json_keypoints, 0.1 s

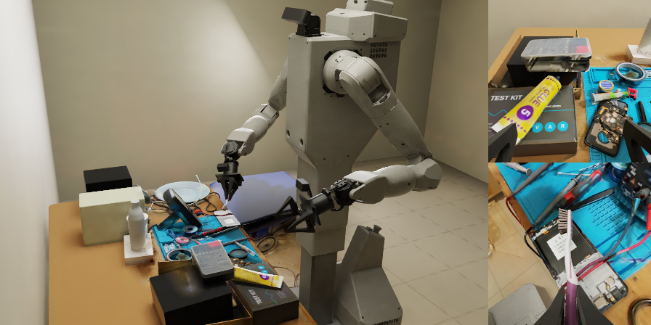R 401 -37 72, 32 68 -66, 82 -54 -16, 10. L 386 463 198, 95 -1 -33, 0 -100 1, 89. Camera 966 1697 884, -32 -88 -34, -94 34 0
{"right": {"points": [362.7, -118.5, 151.4, 388.3, -28.6, 74.6, 413.1, -44.9, 69.7]}, "left": {"points": [273.0, 463.7, 237.4, 386.2, 408.1, 198.8, 386.8, 517.5, 197.9]}}

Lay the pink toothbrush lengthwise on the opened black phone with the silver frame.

{"right": {"points": [386.2, -115.8, 151.4, 402.4, -24.6, 74.4, 420.5, -32.6, 71.4]}}
